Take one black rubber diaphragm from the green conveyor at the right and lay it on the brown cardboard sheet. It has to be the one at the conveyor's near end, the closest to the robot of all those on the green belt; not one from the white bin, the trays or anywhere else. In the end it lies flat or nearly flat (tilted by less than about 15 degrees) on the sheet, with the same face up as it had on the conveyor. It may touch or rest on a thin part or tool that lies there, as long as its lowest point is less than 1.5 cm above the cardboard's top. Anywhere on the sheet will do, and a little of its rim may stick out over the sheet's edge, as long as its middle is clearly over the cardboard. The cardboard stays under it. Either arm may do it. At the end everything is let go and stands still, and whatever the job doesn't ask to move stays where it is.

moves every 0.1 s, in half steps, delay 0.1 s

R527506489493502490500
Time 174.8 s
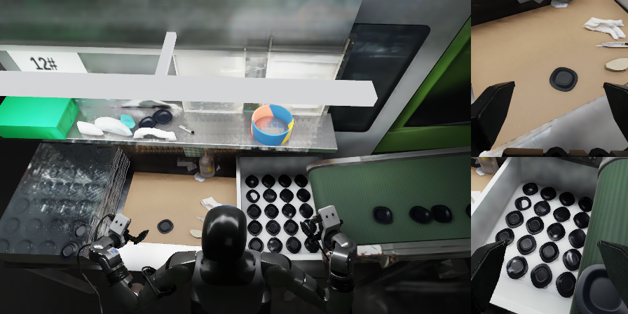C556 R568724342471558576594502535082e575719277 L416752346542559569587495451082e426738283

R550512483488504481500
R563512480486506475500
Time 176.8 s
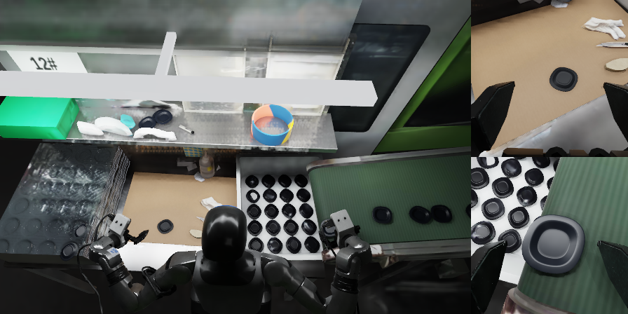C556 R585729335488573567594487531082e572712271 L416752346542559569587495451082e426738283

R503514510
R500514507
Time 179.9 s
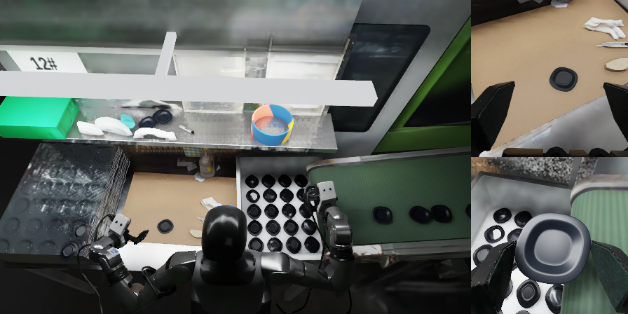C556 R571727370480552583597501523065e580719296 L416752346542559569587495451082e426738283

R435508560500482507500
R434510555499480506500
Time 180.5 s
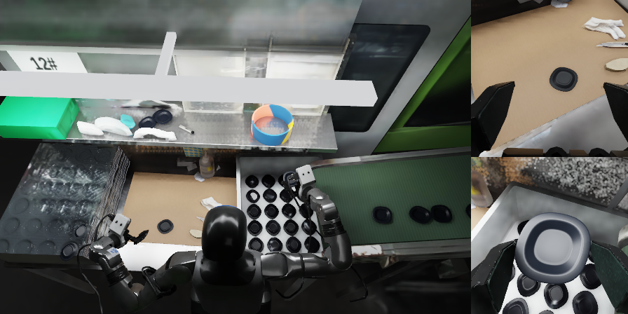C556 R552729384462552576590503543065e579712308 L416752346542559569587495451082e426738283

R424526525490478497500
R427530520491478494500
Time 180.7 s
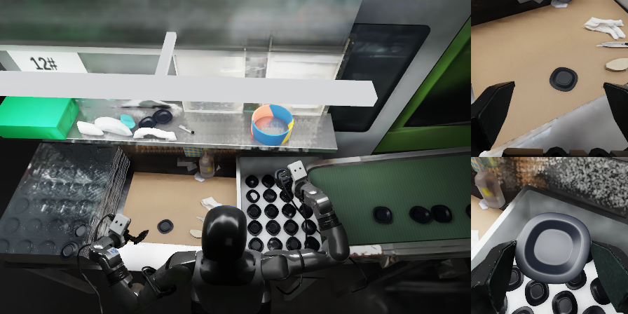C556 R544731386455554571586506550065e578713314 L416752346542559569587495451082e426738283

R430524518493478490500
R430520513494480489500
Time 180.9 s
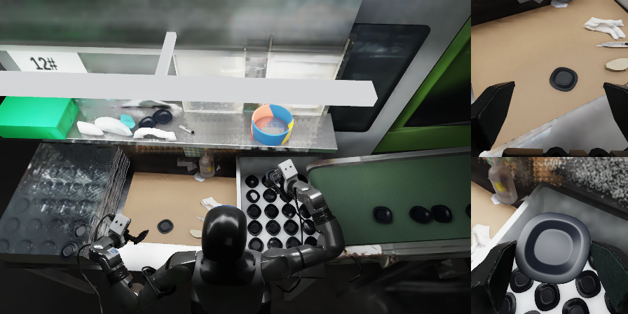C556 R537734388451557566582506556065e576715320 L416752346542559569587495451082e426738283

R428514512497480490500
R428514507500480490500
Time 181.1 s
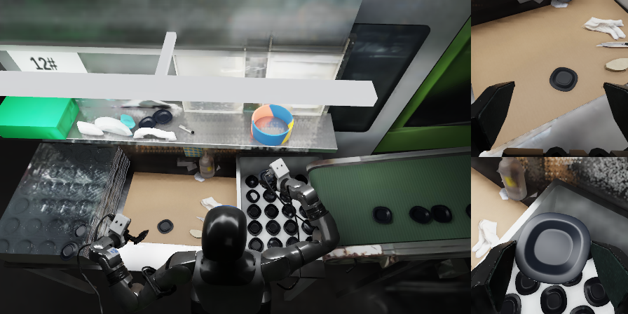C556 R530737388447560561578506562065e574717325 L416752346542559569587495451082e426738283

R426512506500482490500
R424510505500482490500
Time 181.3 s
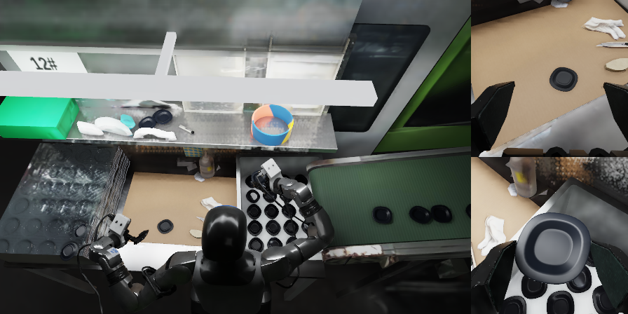C556 R524739388446562556575505566065e571718329 L416752346542559569587495451082e426738283

R424508502503484490500
R427510500503486490500
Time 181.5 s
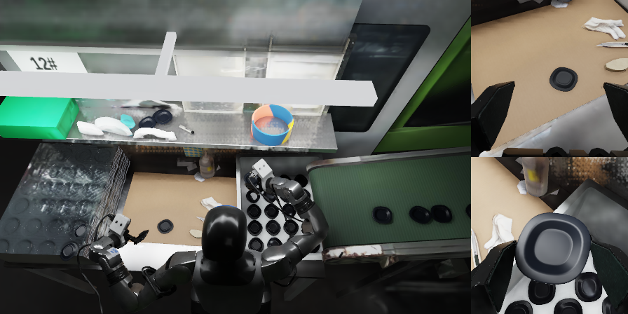C556 R516742388444564552571505570065e567720333 L416752346542559569587495451082e426738283

R426510498504486492500
R422508496504486492500
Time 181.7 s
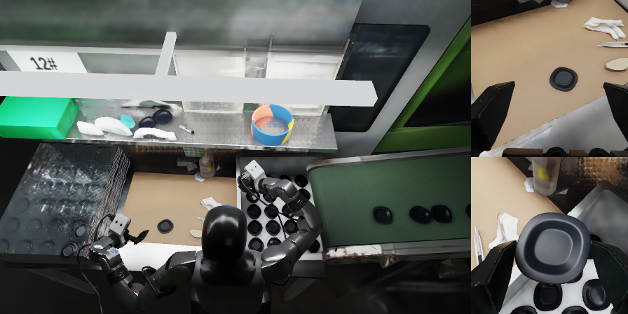C556 R510744387443566549568504574065e563721337 L416752346542559569587495451082e426738283

R424508495504488492500
R424508495505490494500
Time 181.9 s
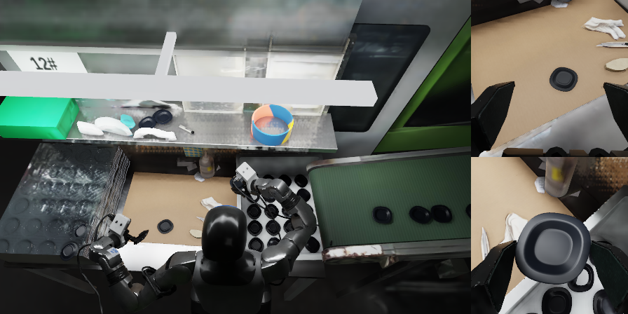C556 R503747386443568546565502576065e559723340 L416752346542559569587495451082e426738283

R424510492505492494500
R423512491504492495500
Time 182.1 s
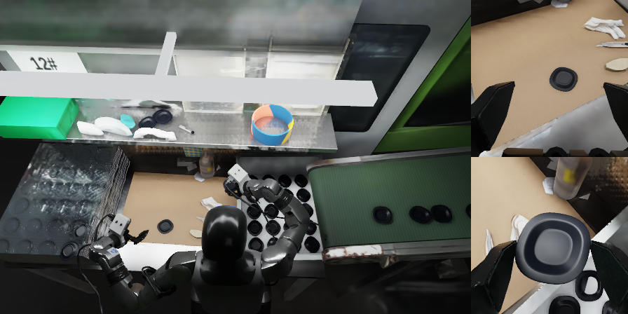C556 R496749385443569545563501578065e554724342 L416752346542559569587495451082e426738283

R423510488504492495500
R425512487505494496500
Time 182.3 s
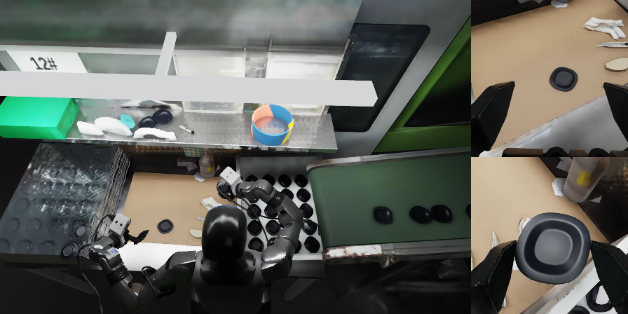C556 R490752383443571543561501579065e549726344 L416752346542559569587495451082e426738283

R426514488505496496500
R424514490506496498500
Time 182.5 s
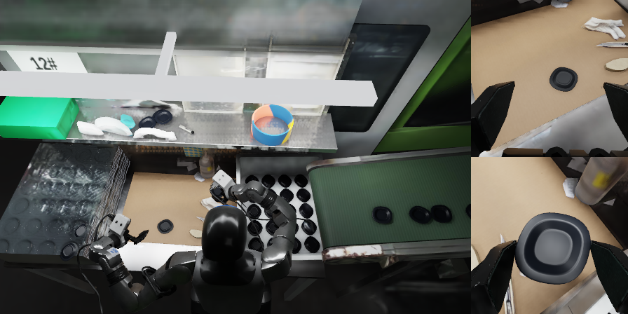C556 R483755381443572541559501580065e544728345 L416752346542559569587495451082e426738283

R427516493508498497500
R427518493509500498500
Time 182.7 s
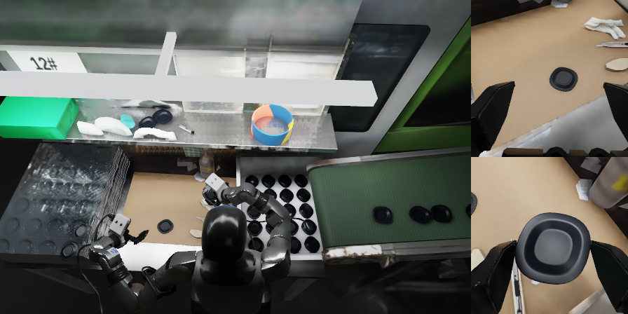C556 R477758379444573540559501581065e539730345 L416752346542559569587495451082e426738283

R428520492509500498500
R431524492509502498500
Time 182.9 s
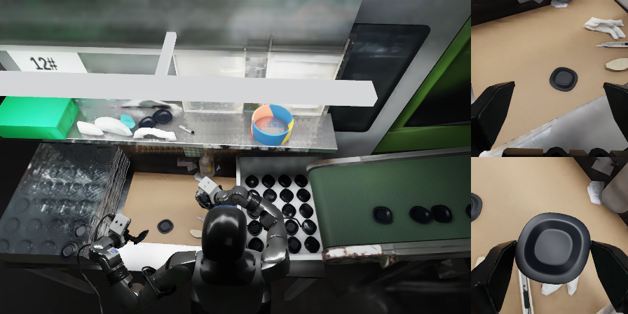C556 R470761377444573540558501581065e533732345 L416752346542559569587495451082e426738283

R434530492507504500500
R434532492507504500500
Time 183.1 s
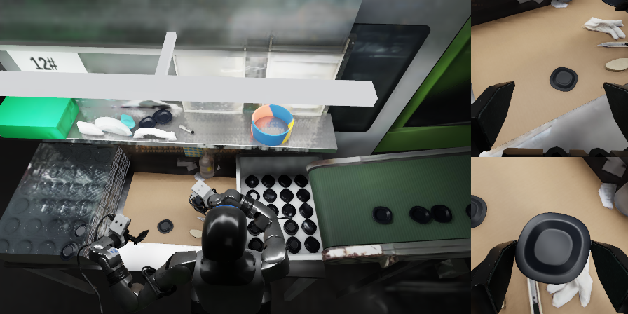C556 R465765376445573540559500580065e528733344 L416752346542559569587495451082e426738283

R437536493508504501500
R441540492508506501500
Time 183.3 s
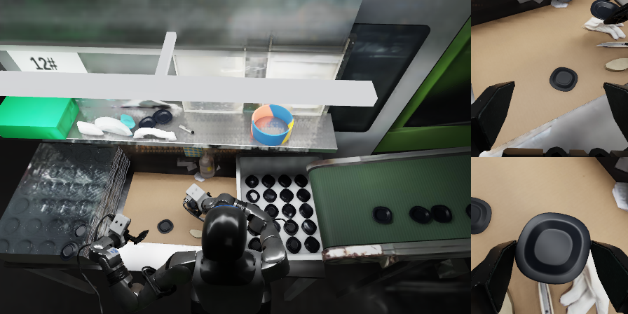C556 R460770374446573542561500579065e524735342 L416752346542559569587495451082e426738283

R448540494508506501500
R463522501508502501500
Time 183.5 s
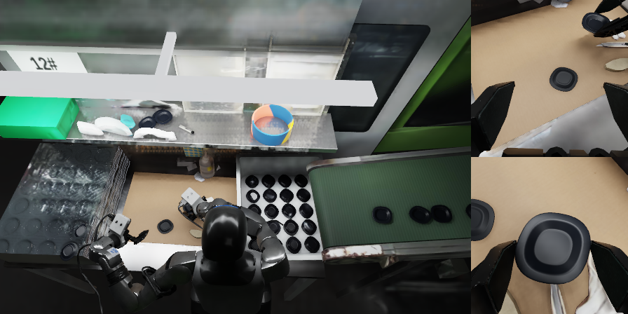C556 R455775373447573543563500578065e519736340 L416752346542559569587495451082e426738283

R475520507508500501500
R480520503507498502500
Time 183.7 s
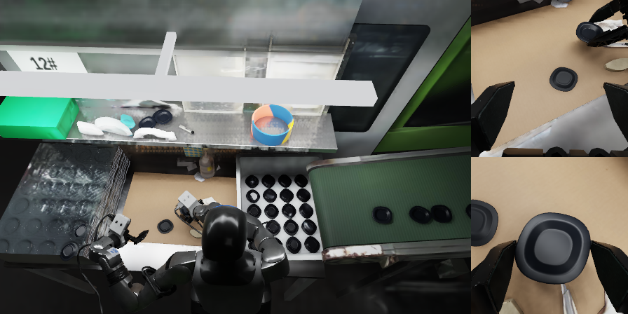C556 R454778373448573544564499577065e517737338 L416752346542559569587495451082e426738283

R477520500507498502500
R480512500508498501500
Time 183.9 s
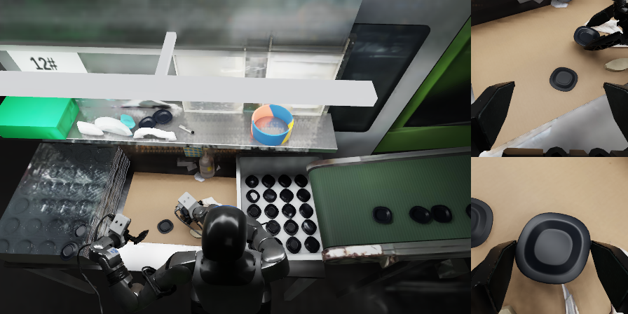C556 R453782373448574544564500577065e516738337 L416752346542559569587495451082e426738283

R481506502508496501500
R482504503507496502500
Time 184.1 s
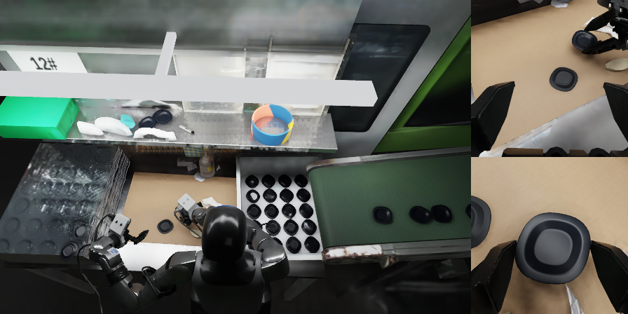C556 R452784372449574544565499576065e515738336 L416752346542559569587495451082e426738283

R481500502507496502500
R483498500507496502500
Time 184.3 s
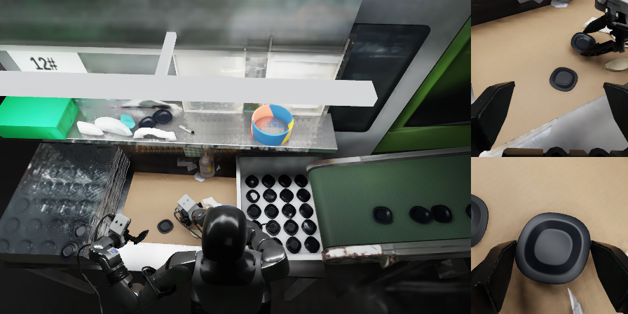C556 R452785372449573544565500576065e514738336 L416752346542559569587495451082e426738283

R483498500507496502500
R482498499507496502500
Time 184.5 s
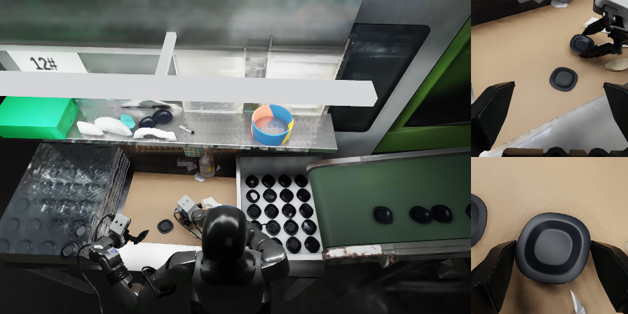C556 R452787372449573544565500576065e513739335 L416752346542559569587495451082e426738283

R482494499507496502500
R486490501508494501500
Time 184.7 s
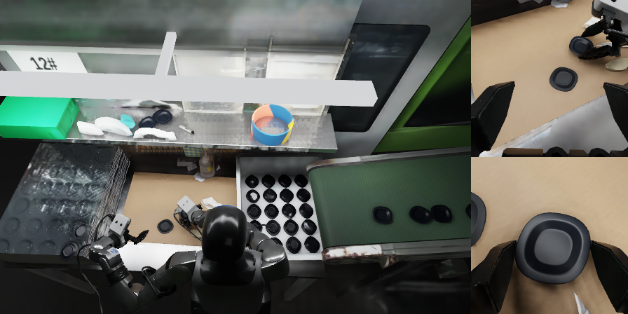C556 R451788372449573544565500576065e512739334 L416752346542559569587495451082e426738283

R486486501508494501500
R484484499507494502500
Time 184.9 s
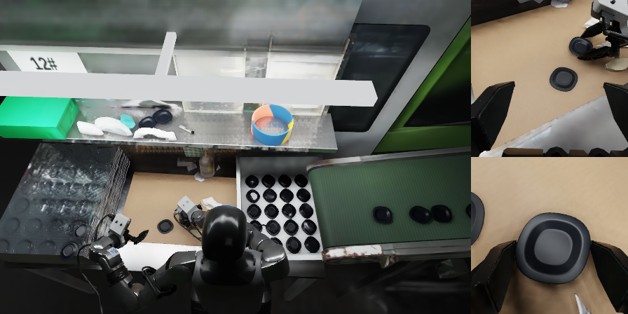C556 R451788372449573545565499576065e512739334 L416752346542559569587495451082e426738283

R486482501507496502500
R484482499507494502500
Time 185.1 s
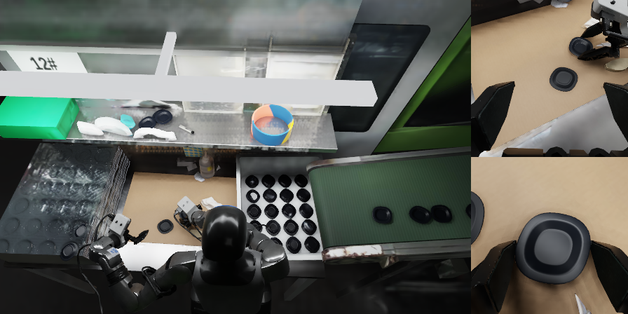C556 R451788372449573545565500576065e512739334 L416752346542559569587495451082e426738283

R486484501507494502500
R490490500504496502500
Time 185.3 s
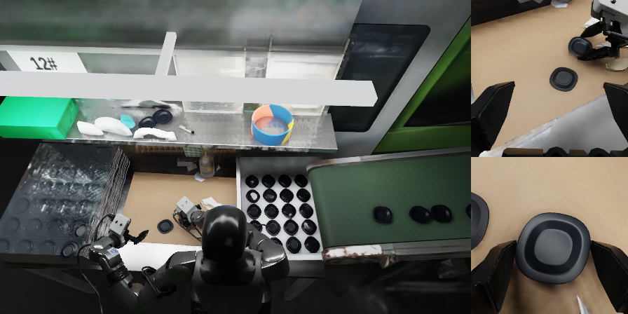C556 R450787372448572545564498577065e512738334 L416752346542559569587495451082e426738283

R496494501
hold
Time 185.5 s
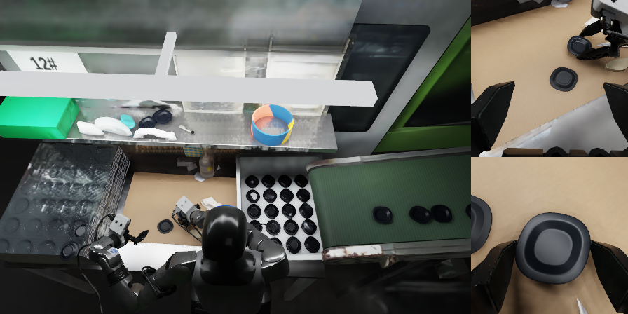C556 R450786372447572545564498577065e512738334 L416752346542559569587495451082e426738283

hold
hold
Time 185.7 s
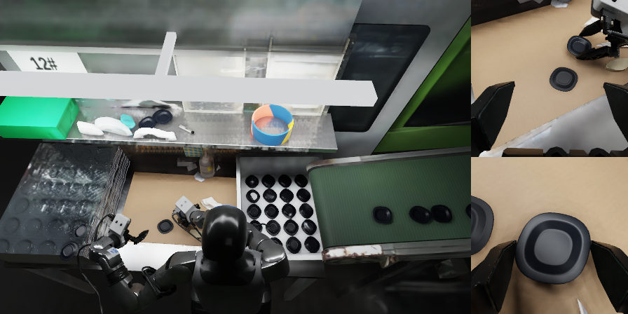C556 R449786372447571545563498577065e512738334 L416752346542559569587495451082e426738283

hold
R501506502
R500512500
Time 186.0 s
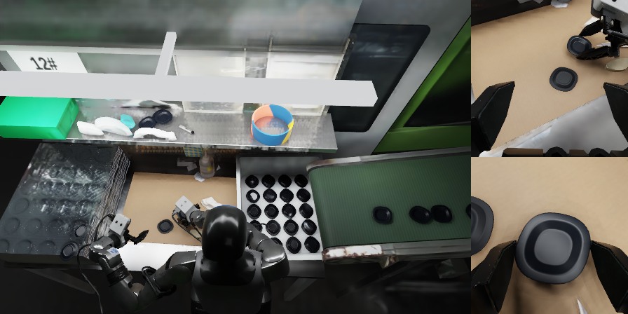C556 R449786372446571545563498577065e511738334 L416752346542559569587495451082e426738283

R501514502
R501512502
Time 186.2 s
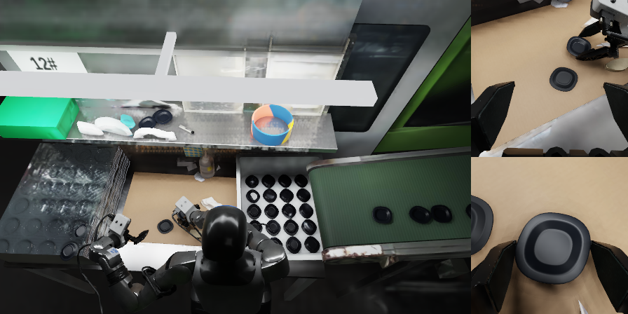C556 R449787372447571545563498577065e511738334 L416752346542559569587495451082e426738283

R503512500
R503512500
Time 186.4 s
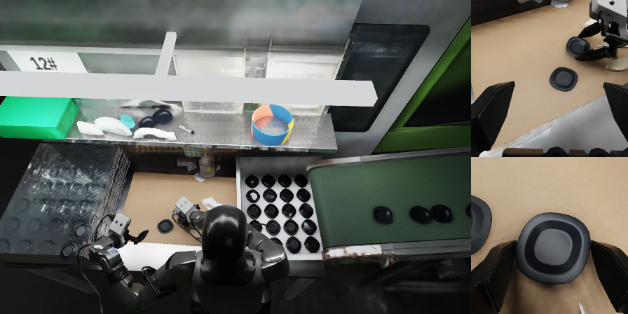C556 R449787372447571546563498577065e511738334 L416752346542559569587495451082e426738283

R502512499
R502514499
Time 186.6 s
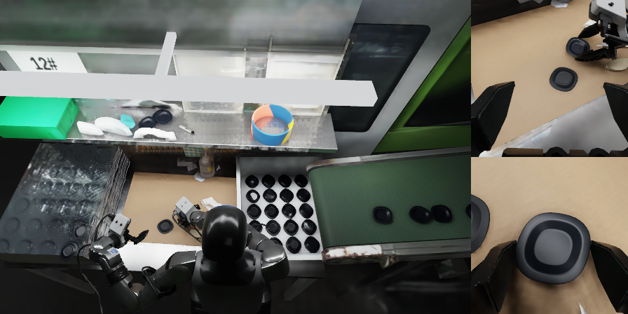C556 R449788373447571546563498577065e510738333 L416752346542559569587495451082e426738283

R502514499
R504514499
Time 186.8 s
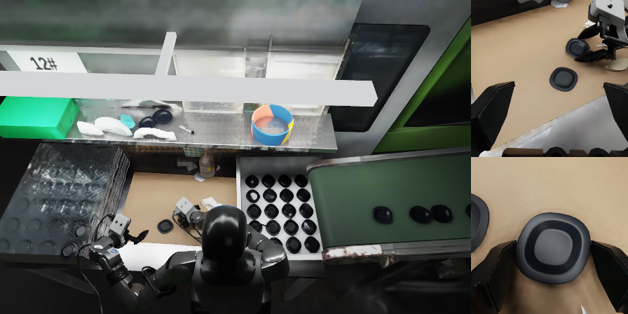C556 R449789373446571546563498577065e510738333 L416752346542559569587495451082e426738283

R504514499
R503516498
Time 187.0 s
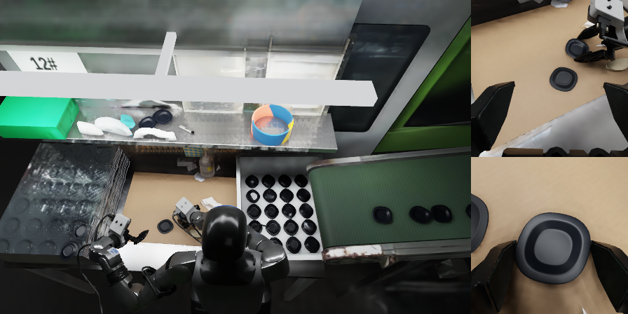C556 R449789373446570546563498578065e510738333 L416752346542559569587495451082e426738283

R500500500500500500500
R500500500
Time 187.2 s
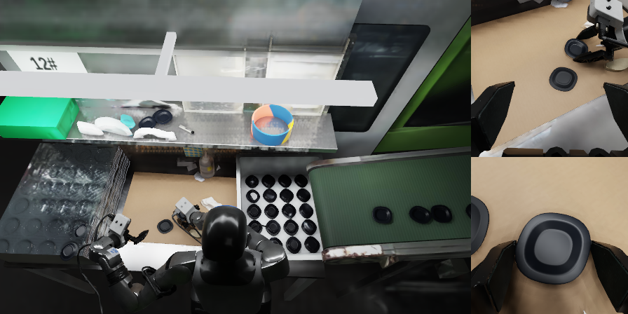C556 R448789373445570546563498578065e509738333 L416752346542559569587495451082e426738283

hold
hold
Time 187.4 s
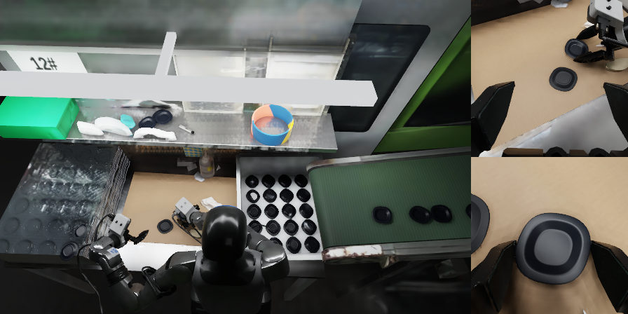C556 R448789373446570546563498578065e509738333 L416752346542559569587495451082e426738283

R500500500498502501518
R500500500500502500518
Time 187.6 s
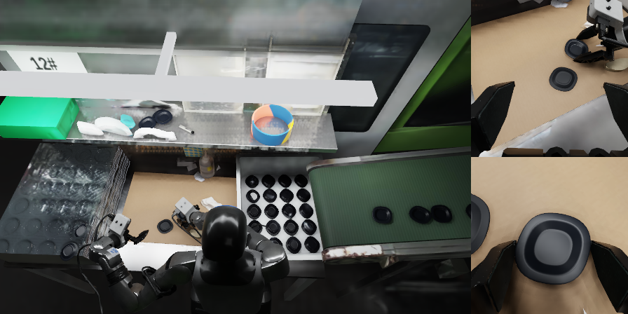C556 R448789373446570546563498578070e509738333 L416752346542559569587495451082e426738283

R502490499500500500511
R502482499
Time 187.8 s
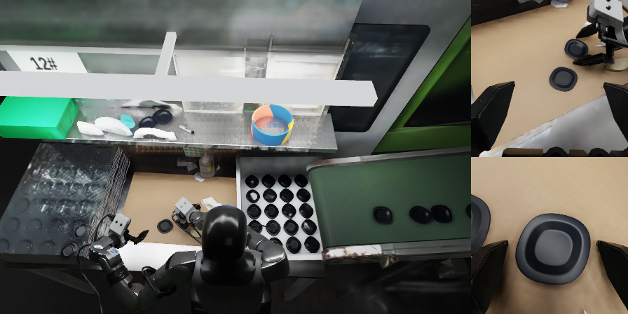C556 R448788373446570546563497578081e510738333 L416752346542559569587495451082e426738283

R506456488
R510438480
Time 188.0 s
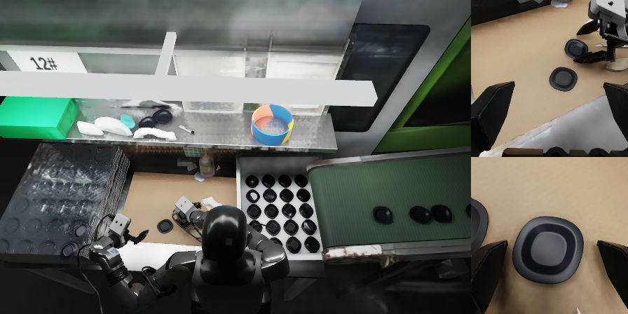C556 R449786373446570547563496578081e512738334 L416752346542559569587495451082e426738283

R518424471
R519420463495498504500
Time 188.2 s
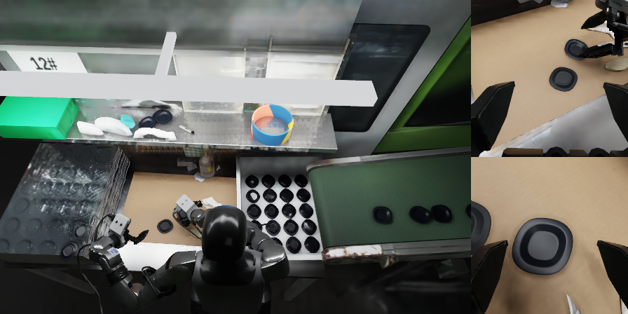C556 R451779372447570547563496577081e516739336 L416752346542559569587495451082e426738283

R513446470
R501472482
